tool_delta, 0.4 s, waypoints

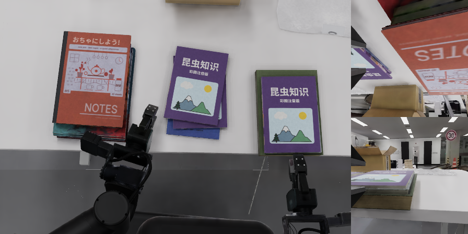R 311 1095 128, -1 17 99, 0 99 -17, 31. L -63 1084 250, 27 50 82, 15 -87 48, 30. Camera 1152, 0 98 22, 100 0 0

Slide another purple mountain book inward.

R458476519489498498501 L502504513499498503502
